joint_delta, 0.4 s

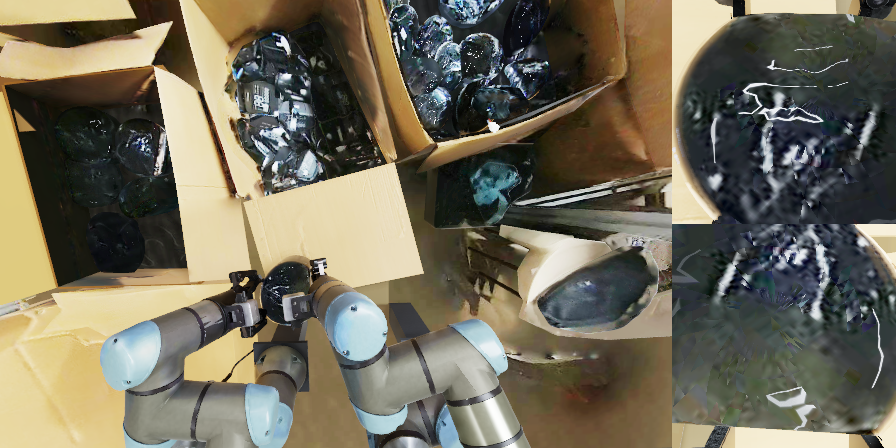R joints 108 -94 125 -117 -74 102, 307 97 471, -14 25 -96, 99 11 -11, 64. L joints 84 -110 139 -118 -114 252, 289 212 471, -7 -40 -91, -97 -19 16, 61. Camera 530 49 1089, -13 -1 -99, -3 -100 1

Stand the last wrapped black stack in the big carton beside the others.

R507503494500504505499 L508500494508497510499
